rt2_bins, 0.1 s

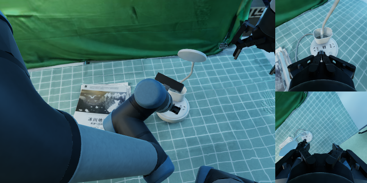R 329 -304 343, 1 0 -100, -66 -75 0, 85. L 400 -118 61, 38 -32 -86, -64 -77 0, 2. Camera -12 38 734, 59 -7 -81, -11 -99 0

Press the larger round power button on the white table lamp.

0 128 128 128 128 128 128 0 128 128 127 127 127 128 254
